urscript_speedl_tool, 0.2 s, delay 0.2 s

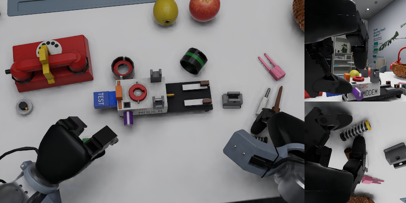R 218 765 190, -27 96 3, 12 0 99, 28, tips 4 66 127, 3 101 123, -41 42 60. L -82 670 158, 51 72 48, -66 68 -33, 29, tips 5 -65 119, 1 -107 125, -40 -49 61. Camera 776, 0 94 34, 100 0 0

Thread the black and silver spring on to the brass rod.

speedl(in_tool([0.001, 0.001, 0.001, -0.01, -0.02, -0.01]), a=5) # right
rq_move(255) # right
set_thumb([0.003, 0.019, -0.006]) # right
set_index([0.004, -0.016, -0.005]) # right
set_middle([0.000, 0.000, 0.000]) # right
speedl(in_tool([0.000, 0.000, 0.000, 0.00, 0.00, 0.00]), a=5) # left
rq_move(161) # left
set_thumb([0.000, 0.000, 0.000]) # left
set_index([0.000, 0.000, 0.000]) # left
set_middle([0.000, 0.000, 0.000]) # left
